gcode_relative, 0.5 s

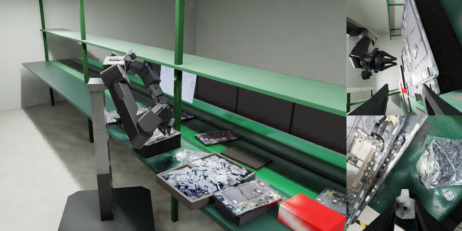R 274 -161 145, 16 25 -96, 90 -44 3, 24. L 264 116 151, -27 -94 -22, 11 20 -97, 43. Camera 95 -1756 842, 13 93 -34, 99 -13 0

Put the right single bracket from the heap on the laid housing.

T1 G91 G1 X-33.2 Y47.4 Z4.5 A-0.5 B-0.4 C12.8 S19.5
T2 G91 G1 X0.0 Y0.0 Z0.0 A0.0 B0.0 C0.0 S44.4
